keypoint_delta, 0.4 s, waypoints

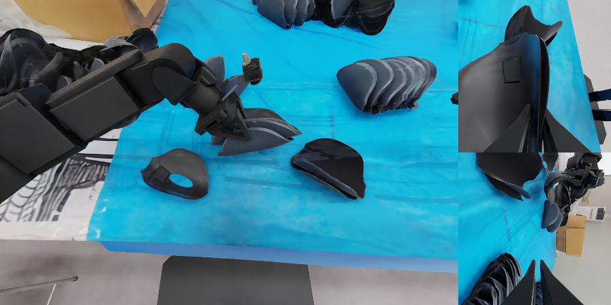R 423 270 272, -88 45 17, -43 -89 13, 6. L 32 323 230, 69 69 -22, -9 -22 -97, 13. Base. Camera 451, 0 86 50, 100 0 0

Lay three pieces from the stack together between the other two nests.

R500500500502504499498496501 L495497478475526511485509484 B500500500
